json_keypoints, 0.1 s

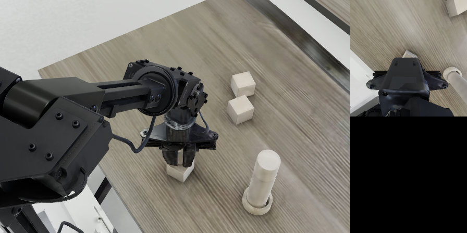R 204 114 44, 3 3 -100, 81 -58 1, 7. Camera 15 -172 603, 32 50 -81, 85 -53 0
{"arm": {"points": [200.6, 111.0, 164.3, 193.1, 122.2, 44.3, 215.2, 106.4, 44.5]}}

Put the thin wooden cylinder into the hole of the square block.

{"arm": {"points": [202.8, 111.0, 157.3, 196.1, 119.1, 37.4, 212.3, 107.3, 37.4]}}
